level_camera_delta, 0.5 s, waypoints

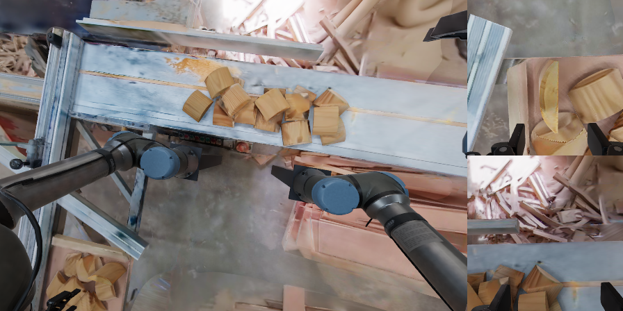R 403 349 236, 7 89 45, 98 1 -17, 87. L -688 587 -569, -3 100 -6, -18 -7 -98, 62. Camera 857, -9 100 1, 100 9 0

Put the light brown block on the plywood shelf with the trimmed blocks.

done
